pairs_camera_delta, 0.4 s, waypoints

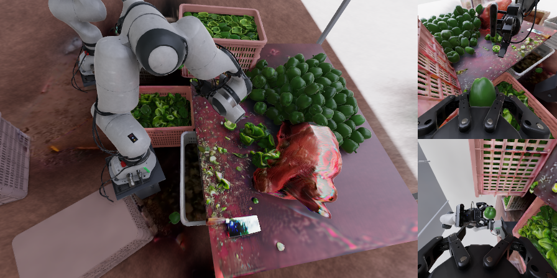R -88 -330 968, -65 -68 35, -5 49 87, 89. L -170 -414 1046, 52 63 58, -49 78 -40, 60. Camera 1302, 9 -47 -88

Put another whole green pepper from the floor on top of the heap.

R: position x=-25 y=+4 z=+3 rotation rx=+6.1 ry=-6.0 rz=+3.2 | L: position x=-26 y=+11 z=-41 rotation rx=-7.8 ry=+8.6 rz=+10.6 grip=-39
